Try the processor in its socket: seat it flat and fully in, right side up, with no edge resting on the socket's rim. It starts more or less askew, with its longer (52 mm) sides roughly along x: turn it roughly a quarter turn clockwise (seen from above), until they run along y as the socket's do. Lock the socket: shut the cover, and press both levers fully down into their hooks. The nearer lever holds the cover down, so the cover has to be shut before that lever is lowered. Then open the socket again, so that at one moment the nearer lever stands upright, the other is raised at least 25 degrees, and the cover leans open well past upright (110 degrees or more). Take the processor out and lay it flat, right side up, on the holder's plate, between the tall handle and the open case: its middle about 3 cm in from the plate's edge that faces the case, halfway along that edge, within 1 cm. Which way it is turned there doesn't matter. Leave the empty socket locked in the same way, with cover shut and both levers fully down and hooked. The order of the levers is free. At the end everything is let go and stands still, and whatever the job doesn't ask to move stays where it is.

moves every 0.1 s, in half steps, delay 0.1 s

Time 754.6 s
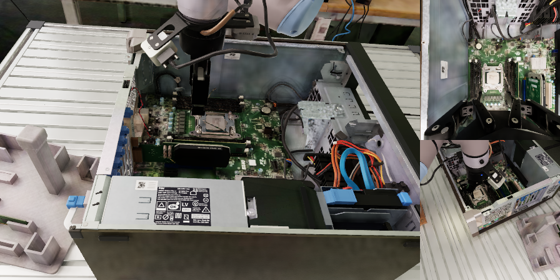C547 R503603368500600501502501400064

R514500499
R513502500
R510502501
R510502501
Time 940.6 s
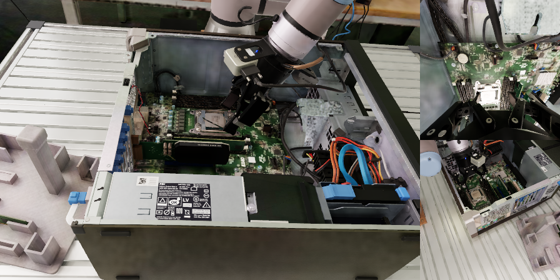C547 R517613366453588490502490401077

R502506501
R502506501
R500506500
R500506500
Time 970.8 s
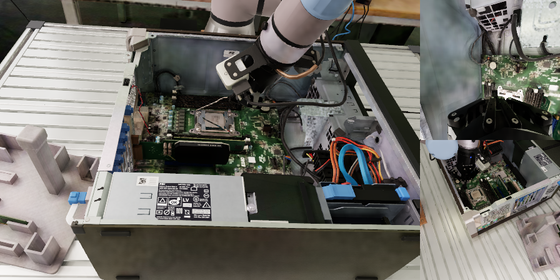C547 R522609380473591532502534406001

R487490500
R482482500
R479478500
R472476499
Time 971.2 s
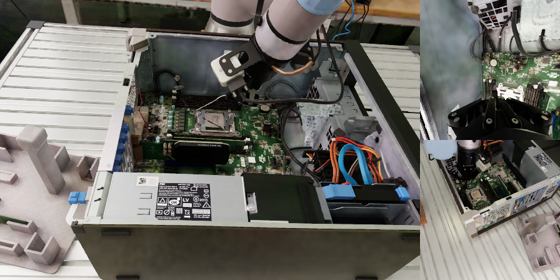C547 R520608380474591532502534406000

R472478499
R476486500
R500500500
R500500500
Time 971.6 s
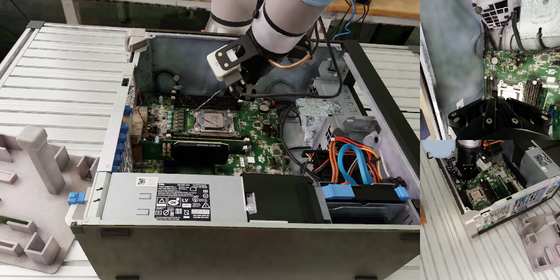C547 R518605380474591532502534406000

R516506500
R510508498
hold
hold
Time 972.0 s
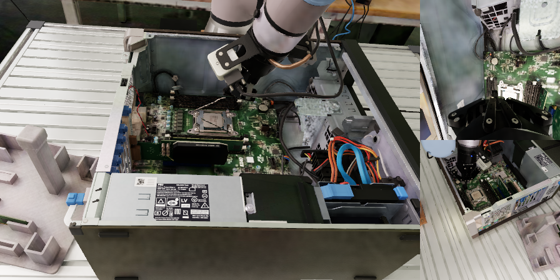C547 R519605380474591533502534406001

hold
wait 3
R509502502502496510500
R519504503504492520500
R516510503505490525500
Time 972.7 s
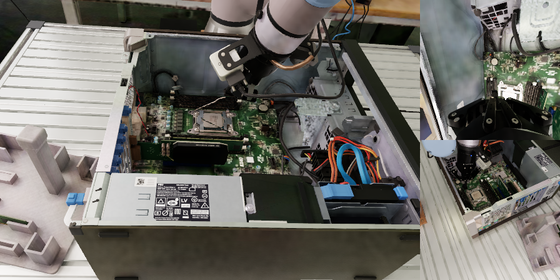C547 R520606380470590533502535406001

R506512502503490521500
R496518505504492517500
R493522508504494514500
R489524506504494514500
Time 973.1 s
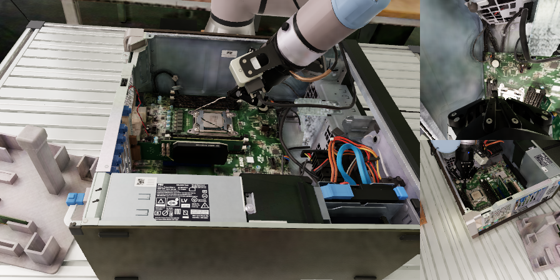C547 R521608380457584533502537407001

R489524506503494515500
R489512504502496510500
R490500502
R492490501
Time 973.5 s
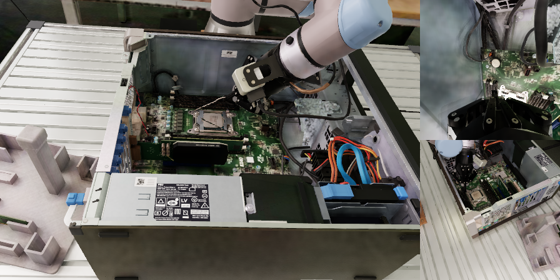C547 R519611381450580533502539408001

R493488502
R490482499
R489480498
R484476497
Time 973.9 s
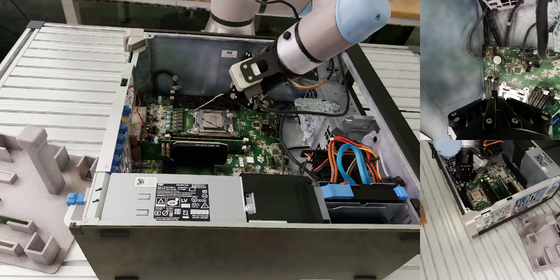C547 R517609381450580533502539408001

R483476498
R477474499
R476476498
R483484498
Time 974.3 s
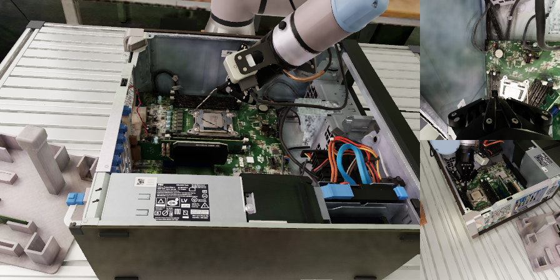C547 R514605381450580533502539408001

R483488498
R483492498
R480490499
R482494500
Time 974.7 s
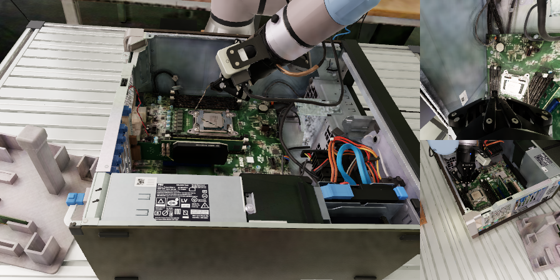C547 R511603381450580533502539408001

R482494500
R482496500
R484496500
R486496501
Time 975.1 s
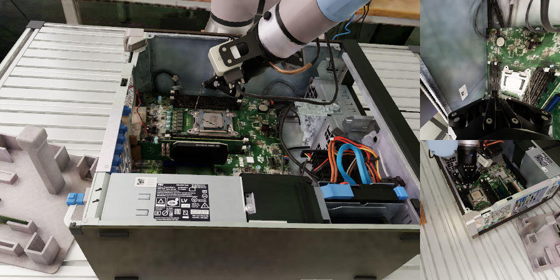C547 R508602381450580533502539408001

R487498500
R487498500
R489500501
R490500502
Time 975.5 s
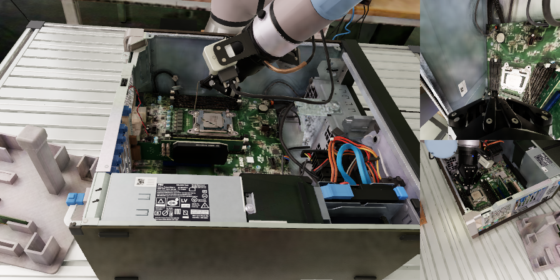C547 R506602380450580533502539408001

R492498501
R492498501
R492498501
R493500499
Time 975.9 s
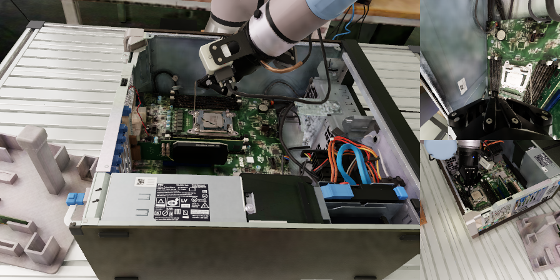C547 R505601380450580533502539408001

R493500499
R494500500
R493500502
R493500502
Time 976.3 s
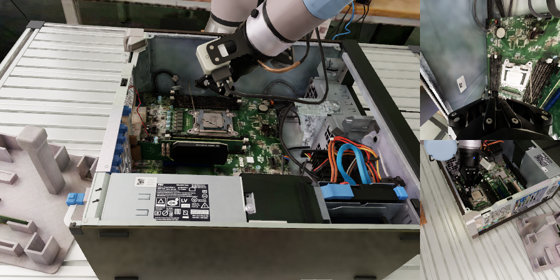C547 R503601380450580533502539408001

R493500502
R494500500
R494500500
R494500500
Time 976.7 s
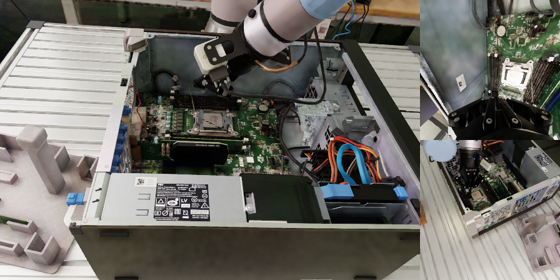C547 R503601380450580533502539408001

R494500500
R494502500
R496500502
hold
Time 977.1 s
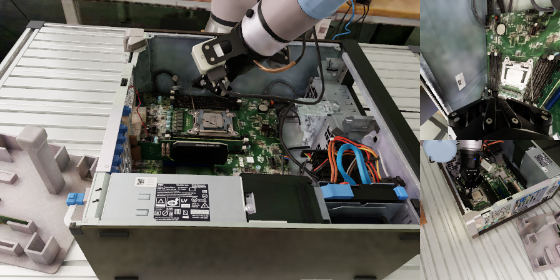C547 R502602380450580533502539408001

hold
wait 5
R510500495494502492500
R519498490487506484500
R526496485484508478500
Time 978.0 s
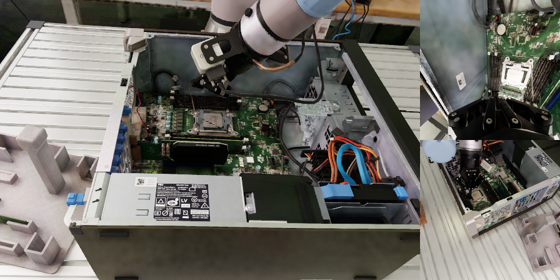C547 R502601380452582532503537407001

R516498490490506487500
R512498486487504484540
R509500484483504480540
R509500481481506479540
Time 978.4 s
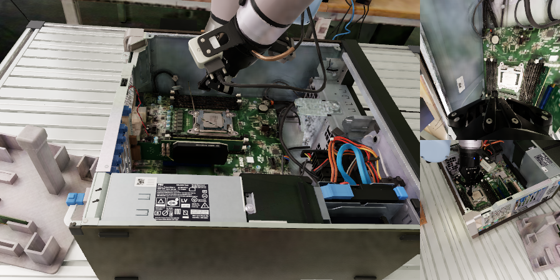C547 R506601377465590525503527404012

R506502484486504480533
R504502483487504481521
R502500483484504481509
R502500486486504485500
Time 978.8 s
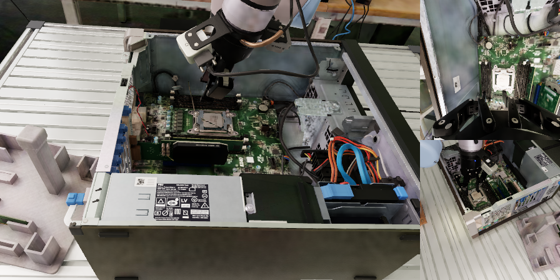C547 R506601375476595518503519402045

R500502487488502487520
R502504489490502487520
R499506489489502485520
R501504490490502487509
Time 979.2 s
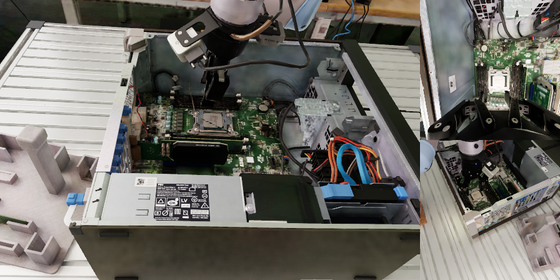C547 R507602373484598511503512401061

R501504490491502489500
R501502493494502492500
R500504494495500493500
R500504497497500495500
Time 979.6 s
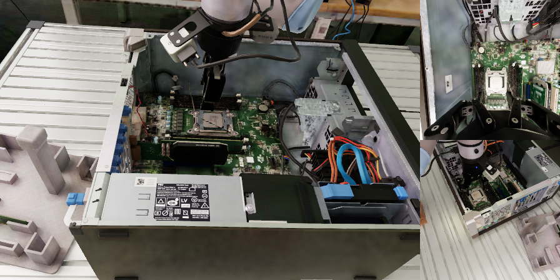C547 R507602371491599507502507400066

R501506496497500495500
R500506497497500495500
R500504494497500495500
R500504497497500495500
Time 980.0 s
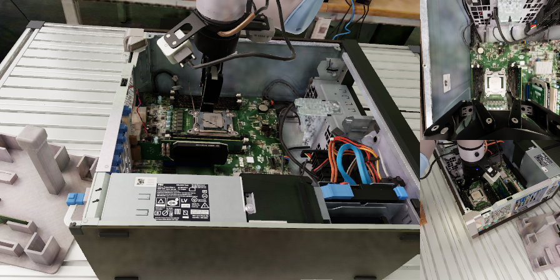C547 R507603371494600505502505400066

R501504496495500496500
R500506497495500496500
R500506494495500496500
R498504496495500493500
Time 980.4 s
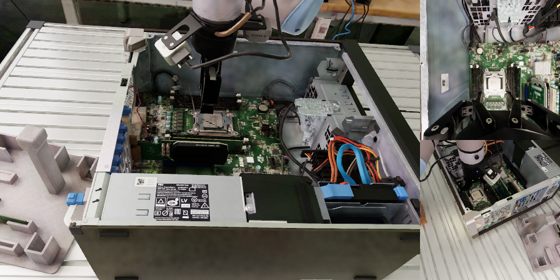C547 R507604371497600503503503400066

R500504494495500493500
R500504497497502495500
R501504498
hold
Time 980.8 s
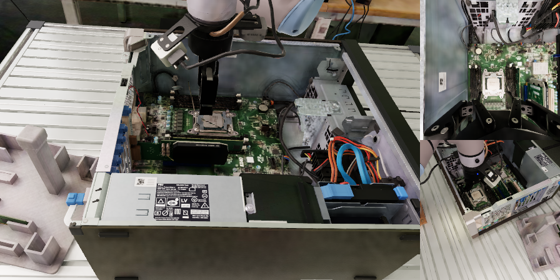C547 R506605370500600500502500400066

hold
hold
R501510498
R500518500
R500518500
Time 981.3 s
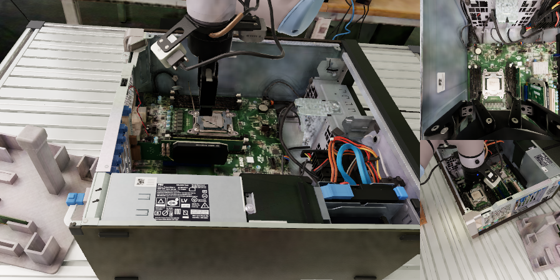C547 R506606370501600500502500400066

R500516500
R500516500
R500518500
R500512500
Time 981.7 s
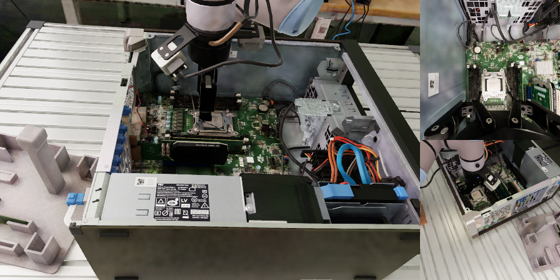C547 R506609370501600500502500400066

R500510500
R500510500
R500512500
R500512500
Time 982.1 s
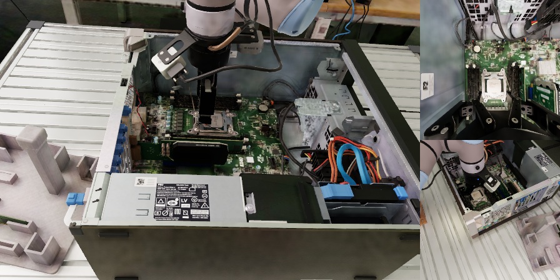C547 R506611370501600500502500400066

R500510500
R500506500
R500506497
R500506497
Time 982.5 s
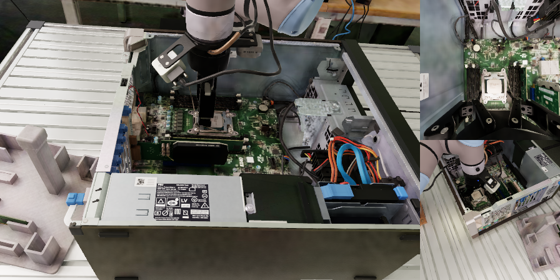C547 R506613370501600500502500400066

R501508498
R500506500
R500506500
R500504500
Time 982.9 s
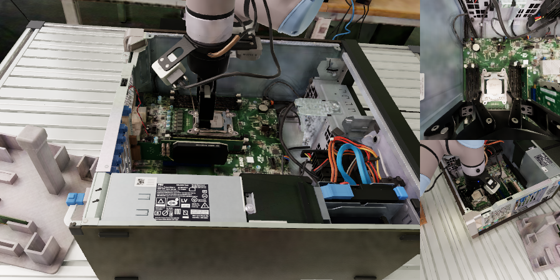C547 R506614370501600500502500400066

R501504498
R501506498
R501506498
R501504498
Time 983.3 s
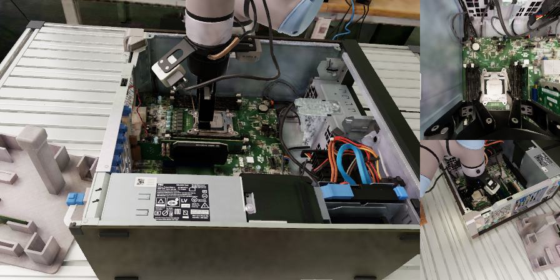C547 R506615370501600500502500400065

R501504498
R501506498
R501506498
R500504500
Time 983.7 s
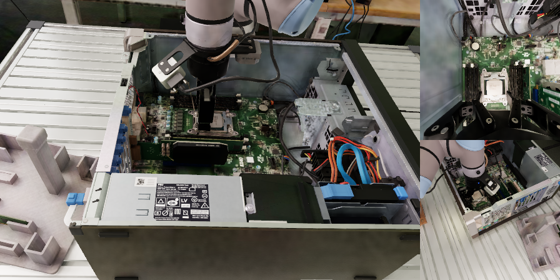C547 R506616370501600500502500400066

hold
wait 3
R500500497
R500502494
R501502496
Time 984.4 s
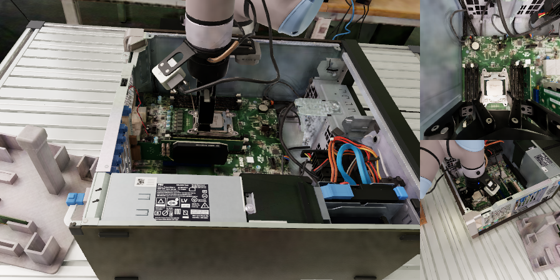C547 R506617370501600500502500400066

R501500496
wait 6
R498500499
R498502499
R498504499
R500506500
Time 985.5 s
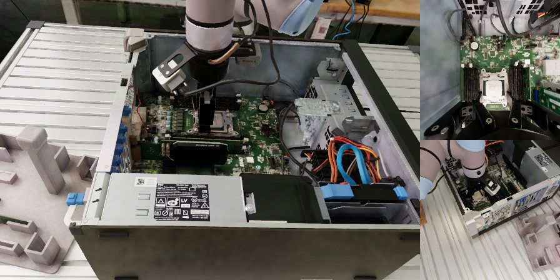C547 R506617369501600500502500400066

R500508503
R502508504
R500506503
R500504503
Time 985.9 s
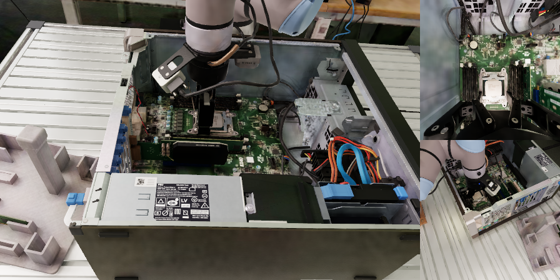C547 R506618369500600500502500400066

hold
R500500500
R500500500
hold
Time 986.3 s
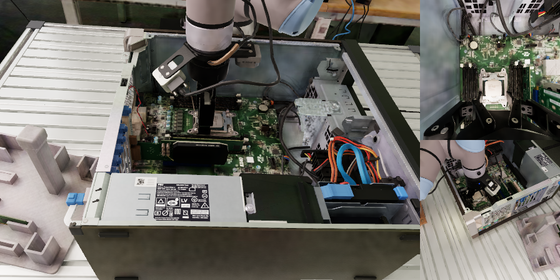C547 R506617369501600500502500400066

hold
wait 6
R499500502499500502500
R499502504
hold
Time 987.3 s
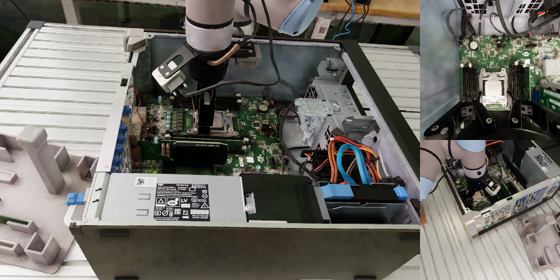C547 R506617369500600500502500400066

hold
hold
hold
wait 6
R500502500500498500487
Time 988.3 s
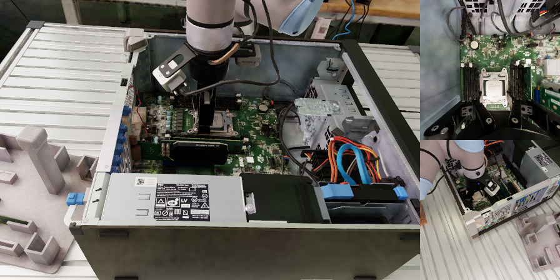C547 R506617370500600500502500400066

R500502500500498500487
R500500500500498500487
R502498501500500500493
R505498504501500498493
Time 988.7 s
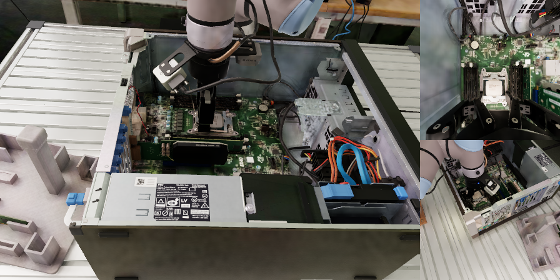C547 R506616370500600499503499400060

R503500503501500498493
R505496504
R503502503
R503502503
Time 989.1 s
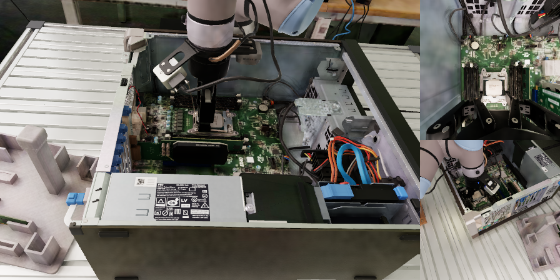C547 R506616370500600499503499400060

R503502503
R503502503
R503502503
R503502503
R503502503
R503502503
R503502503
R503502503
R503502503
R503502503
R503502503
R503502503
R503502503
R503502503
R503498503
R505494504
R506486502
R507484504
R510478503
R513476503
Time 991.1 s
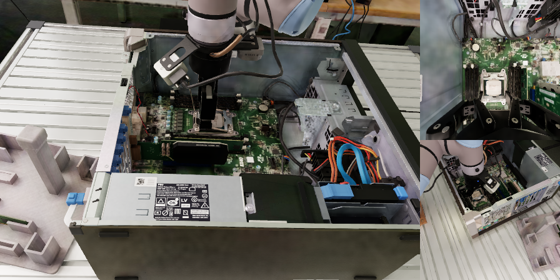C547 R507614370500600499503499400060

R516474503
R519474503
R513482503
R516482500500500500495
